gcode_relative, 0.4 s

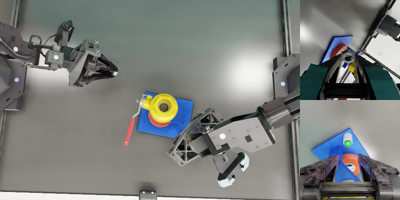R -155 -104 88, 10 10 -99, -74 67 0, 34. L 13 106 99, -1 -86 -50, 41 -46 79, 21. Camera -194 5 811, 18 -1 -98, 3 -100 1

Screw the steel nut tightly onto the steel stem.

T1 G91 G1 X0.0 Y0.0 Z0.0 A0.0 B0.0 C0.0 S33.4
T2 G91 G1 X-32.7 Y-20.2 Z15.2 A-11.4 B11.0 C-3.9 S9.7
